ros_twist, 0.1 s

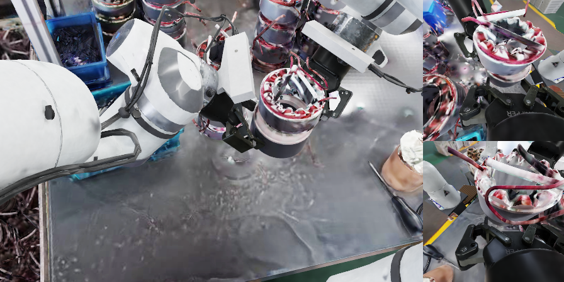R 404 -327 221, -34 61 -71, 87 50 2, 88. L 392 -245 226, -17 -69 -71, -97 24 0, 88. Camera 6 2 884, 49 -19 -85, -29 -96 4

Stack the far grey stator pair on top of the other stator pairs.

right_twist: {linear: {x: 0.024, y: 0.044, z: 0.096}, angular: {x: 0.05, y: 0.07, z: 0.07}}
right_gripper: {position: 0.078}
left_twist: {linear: {x: 0.030, y: -0.025, z: 0.102}, angular: {x: -0.02, y: 0.02, z: 0.08}}
left_gripper: {position: 0.078}
